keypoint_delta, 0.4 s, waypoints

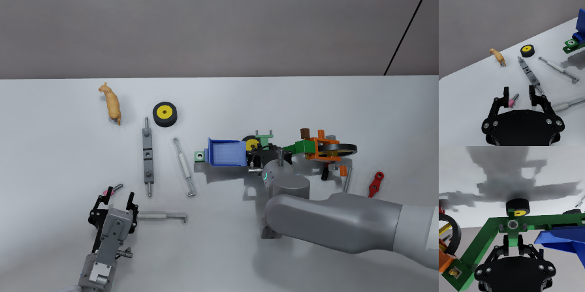R 96 959 462, -7 70 71, -100 -4 -6, 16. L -197 951 351, 10 25 96, 94 29 -17, 36. Camera 1052, 0 90 44, 100 0 0

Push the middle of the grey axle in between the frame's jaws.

R501501500484499498516501500 L565532575454542492457573464
